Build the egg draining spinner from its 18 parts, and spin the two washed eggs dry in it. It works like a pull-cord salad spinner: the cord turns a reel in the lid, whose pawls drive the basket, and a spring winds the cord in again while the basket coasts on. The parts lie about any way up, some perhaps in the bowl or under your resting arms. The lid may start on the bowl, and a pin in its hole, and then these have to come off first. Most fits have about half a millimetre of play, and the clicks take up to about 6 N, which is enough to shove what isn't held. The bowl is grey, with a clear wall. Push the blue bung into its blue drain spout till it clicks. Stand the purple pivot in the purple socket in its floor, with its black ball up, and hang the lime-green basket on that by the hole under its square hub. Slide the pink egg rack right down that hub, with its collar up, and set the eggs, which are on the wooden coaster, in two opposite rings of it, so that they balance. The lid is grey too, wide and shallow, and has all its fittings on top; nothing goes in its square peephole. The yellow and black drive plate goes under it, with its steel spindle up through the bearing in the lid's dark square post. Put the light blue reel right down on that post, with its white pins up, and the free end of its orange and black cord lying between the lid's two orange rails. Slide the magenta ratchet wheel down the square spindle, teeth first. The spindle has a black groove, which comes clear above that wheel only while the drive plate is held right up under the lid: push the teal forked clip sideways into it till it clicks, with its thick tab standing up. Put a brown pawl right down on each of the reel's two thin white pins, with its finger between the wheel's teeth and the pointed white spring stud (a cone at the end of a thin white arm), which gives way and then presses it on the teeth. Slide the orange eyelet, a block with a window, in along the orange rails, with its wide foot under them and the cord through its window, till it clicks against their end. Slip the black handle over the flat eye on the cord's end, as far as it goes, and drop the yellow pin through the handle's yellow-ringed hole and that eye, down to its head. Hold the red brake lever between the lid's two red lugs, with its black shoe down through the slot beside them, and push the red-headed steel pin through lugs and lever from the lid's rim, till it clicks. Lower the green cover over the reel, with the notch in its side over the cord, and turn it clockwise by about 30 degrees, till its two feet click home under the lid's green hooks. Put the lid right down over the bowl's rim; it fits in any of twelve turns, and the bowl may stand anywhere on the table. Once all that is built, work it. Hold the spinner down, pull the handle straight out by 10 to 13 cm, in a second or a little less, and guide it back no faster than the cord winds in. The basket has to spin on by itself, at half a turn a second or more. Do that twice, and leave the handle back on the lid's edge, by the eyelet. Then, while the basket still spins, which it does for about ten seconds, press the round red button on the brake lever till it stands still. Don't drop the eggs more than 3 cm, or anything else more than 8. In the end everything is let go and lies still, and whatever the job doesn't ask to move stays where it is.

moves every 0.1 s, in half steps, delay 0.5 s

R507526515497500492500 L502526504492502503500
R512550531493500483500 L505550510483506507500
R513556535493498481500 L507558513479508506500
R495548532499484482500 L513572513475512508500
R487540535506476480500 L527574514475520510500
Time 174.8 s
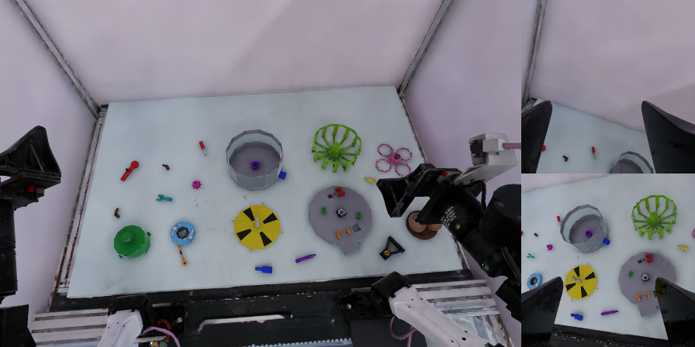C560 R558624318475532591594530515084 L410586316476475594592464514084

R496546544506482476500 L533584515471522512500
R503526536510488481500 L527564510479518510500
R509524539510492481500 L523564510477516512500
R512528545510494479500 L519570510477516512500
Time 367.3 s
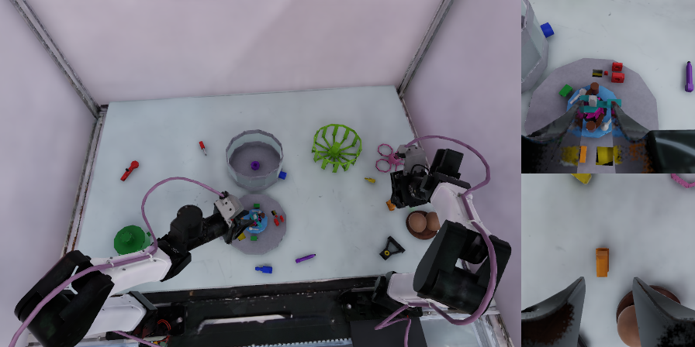C560 R596714352489585551597498523041 L489703334582526551552500415023

hold
hold
R502498504
R502496504
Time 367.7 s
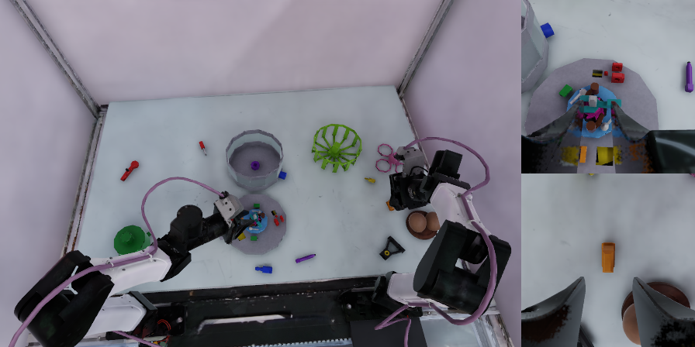C560 R595715350488586549597500523041 L489703334582526551552500415023

R502496504
R502496504
R502498504
R502496504
R504496504
R501506508
R497516514
R495528518
R497536516
R495532514
R495528512
R497524514
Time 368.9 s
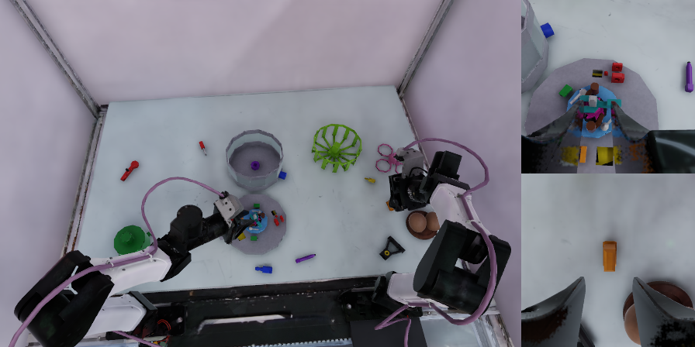C560 R595715350488586549597500523041 L489703334582526551552500415023

R497522512
R495524510
R495524508
R495524508
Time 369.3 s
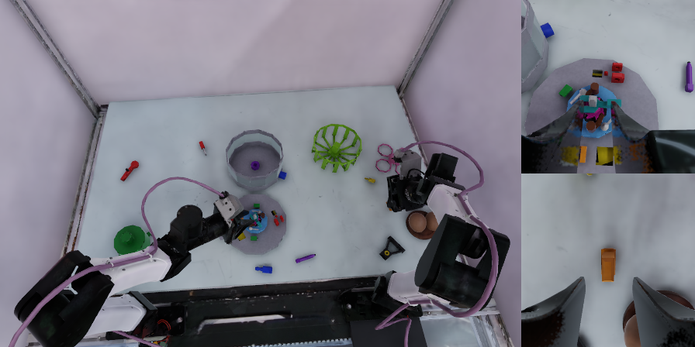C560 R595719351488586550597500523041 L489703334582526551552500415023

R496526506
R496522506
R498516504
R498512504
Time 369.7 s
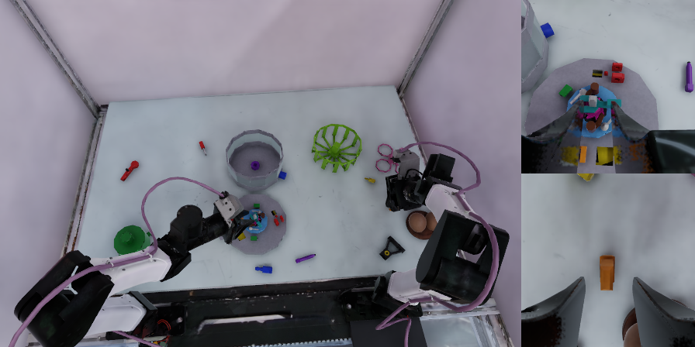C560 R595721352488586550597500523041 L489703334582526551552500415023

R498510502
R496510502
R496512500
R496510500
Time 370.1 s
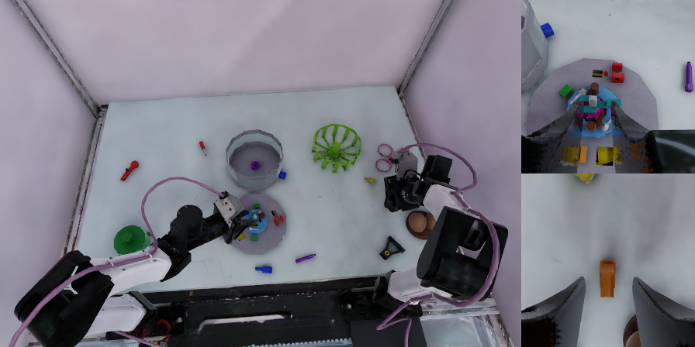C560 R595723353488585550597500523041 L489703334582526551552500415023

R498506500
hold
hold
R500500500500500500460
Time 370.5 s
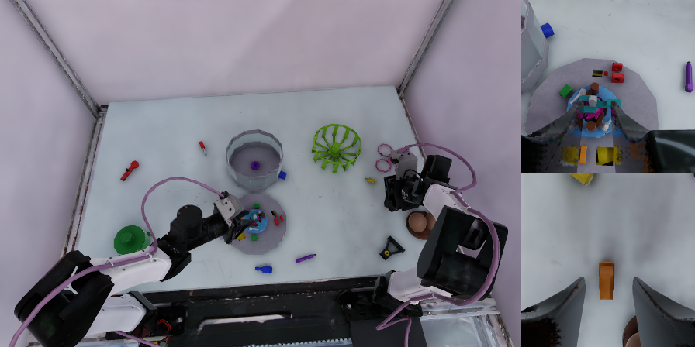C560 R595723353488585551597500523041 L489703334582526551552500415023

R500502500500500500460
R500502500500500500471
R498502498500500500489
R498500498500500500489
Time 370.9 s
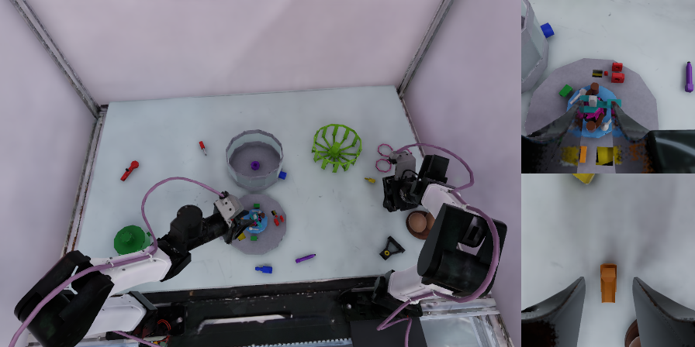C560 R594724353489586549597500522041 L489703334582526551552500415023

R498500498500500500489
R498490498
R498480498
R492462499
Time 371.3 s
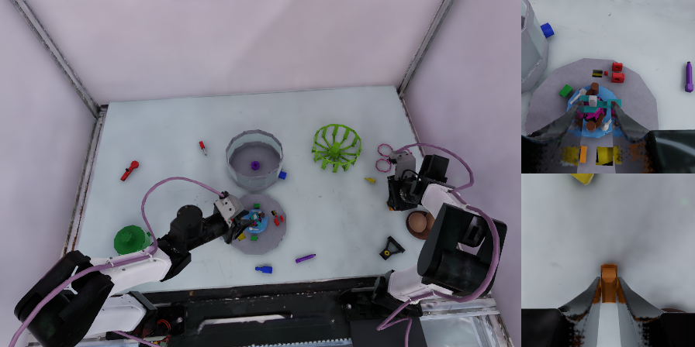C560 R594725353489586549598500522011 L489703334582526551552500415023

R486442499500496500490
R457442505500488500490
R436446517504480498490
R426460518504476498490
R420472516502474500490
R422474516502476500490
R418474519502474500490
R440474519504482500490
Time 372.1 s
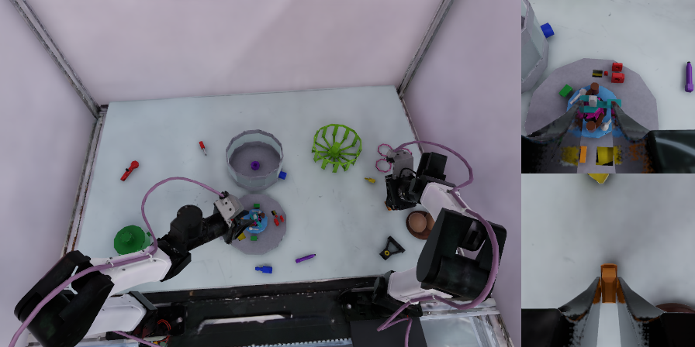C560 R590721353487587548597500526011 L489703334582526551552500415023

R442472521504482500490
R438476523504482498490
R420478526504476498490
R438480523502482500490
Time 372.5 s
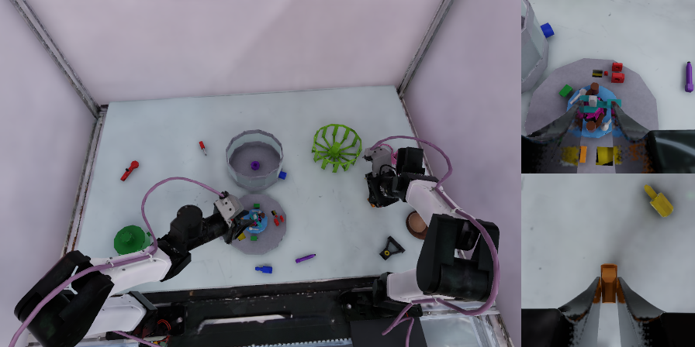C560 R577720354479587545591501541011 L489703334582526551552500415023

R440482523502482500490
R438480527504482500490
R417480529504476500490
R434480525504482500490
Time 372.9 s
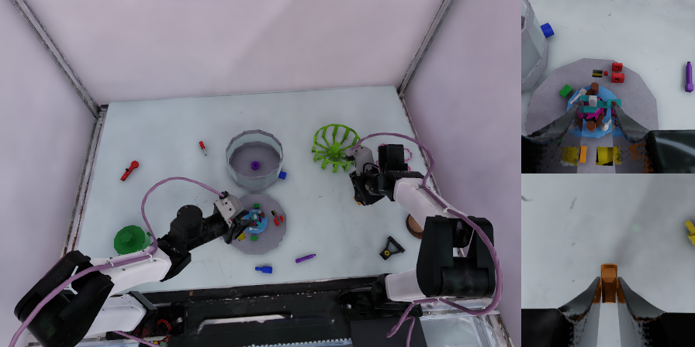C560 R566719356474587543585500552011 L489703334582526551552500415023

R438480527504482500490
R435480529506482500490
R417478533506476500490
R434480527504480500490
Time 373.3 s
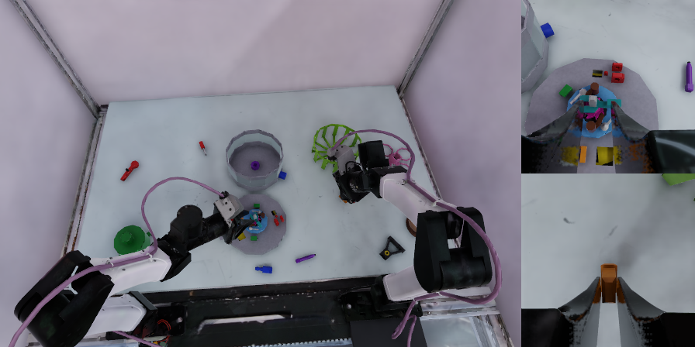C560 R555719357469587538578500562011 L489703334582526551552500415023

R434480527504480502490
R432480527504478502490
R418480527504474502490
R430482520502476500490
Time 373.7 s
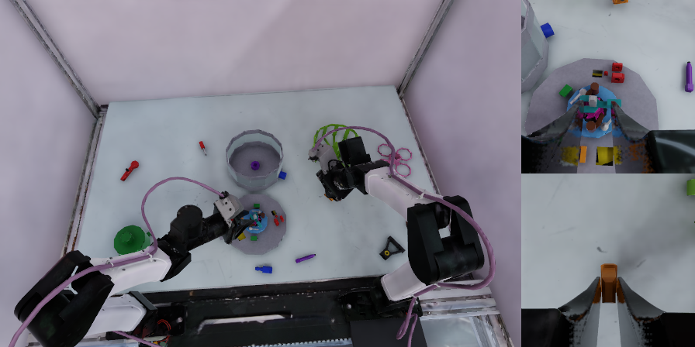C560 R544719359465587534570500571011 L489703334582526551552500415023

R439482515502478500490
R451482512502480500490
R451482512502480500490
R453482512500480502490
